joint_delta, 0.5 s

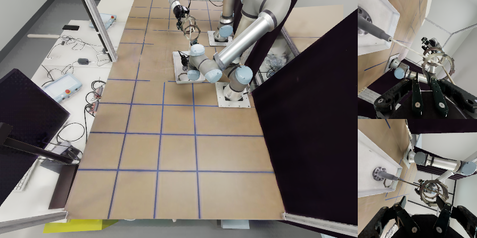R joints 82 -79 104 -47 -30 -266, 398 -58 295, -34 93 -18, -30 7 95, 87. L joints -60 -89 -124 -147 36 60, 319 154 298, -10 -99 0, 50 -5 87, 27. Camera 454 1085 914, -2 -47 -88, -100 -1 3

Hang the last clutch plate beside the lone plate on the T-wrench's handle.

R492503497506492494500 L500500500500500500499
